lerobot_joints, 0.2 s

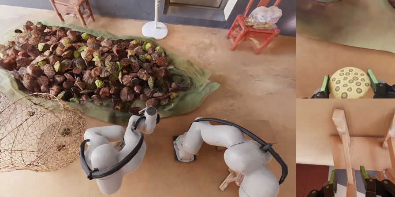R joints -124 24 -45 -125 73 101 24, -442 -604 154, 29 -76 -58, 86 47 -18, 52. L joints 6 -43 -86 -161 -67 133 -56, 142 -3 76, 0 0 -100, 61 -80 0, 78. Camera -195 33 1257, 46 -2 -89, 0 -100 2
{"right_j1.pos": -123.6, "right_j2.pos": 24.1, "right_j3.pos": -45.4, "right_j4.pos": -125.2, "right_j5.pos": 73.4, "right_j6.pos": 101.0, "right_j7.pos": 24.1, "right_grip.pos": 59, "left_j1.pos": 5.9, "left_j2.pos": -42.7, "left_j3.pos": -86.0, "left_j4.pos": -161.4, "left_j5.pos": -67.4, "left_j6.pos": 133.0, "left_j7.pos": -56.1, "left_grip.pos": 89}

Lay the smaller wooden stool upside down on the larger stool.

{"right_j1.pos": -122.8, "right_j2.pos": 25.6, "right_j3.pos": -43.6, "right_j4.pos": -125.5, "right_j5.pos": 76.1, "right_j6.pos": 102.2, "right_j7.pos": 22.9, "right_grip.pos": 59, "left_j1.pos": 1.9, "left_j2.pos": -46.5, "left_j3.pos": -75.7, "left_j4.pos": -162.4, "left_j5.pos": -59.9, "left_j6.pos": 125.1, "left_j7.pos": -58.6, "left_grip.pos": 43}
